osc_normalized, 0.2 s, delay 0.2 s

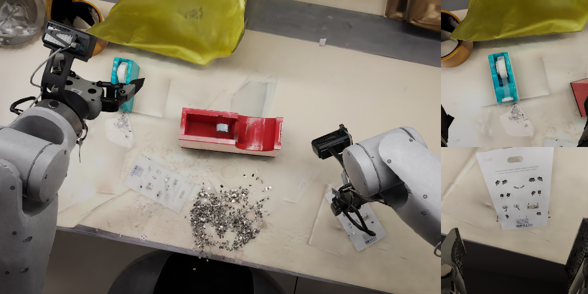R 323 -251 71, -16 -15 -97, 56 -83 4, 92. L 452 245 215, 79 -11 -60, -14 -99 -1, 121. Camera 233 4 926, 17 3 -99, 19 -98 0

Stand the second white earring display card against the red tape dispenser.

[-0.004, -0.005, -0.015, -0.016, 0.051, 0.008, -0.52, 0.000, 0.000, 0.000, 0.000, 0.000, 0.000, -1.00]
